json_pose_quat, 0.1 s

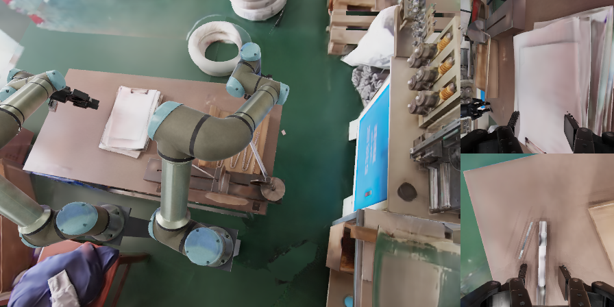R 696 -277 15, 0 0 -100, -97 23 0, 40. L 487 406 134, 3 -81 -58, -2 58 -81, 55. Camera 40 -428 1130, 30 17 -94, 20 -97 -11
{"right": {"position": [0.696, -0.277, 0.015], "rotation": [0.002, 0.621, -0.784, 0.001], "gripper": 0.040}, "left": {"position": [0.487, 0.406, 0.134], "rotation": [0.008, -0.015, 0.890, -0.456], "gripper": 0.055}}

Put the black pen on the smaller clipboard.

{"right": {"gripper": 0.036}, "left": {"position": [0.488, 0.406, 0.134], "gripper": 0.058}}
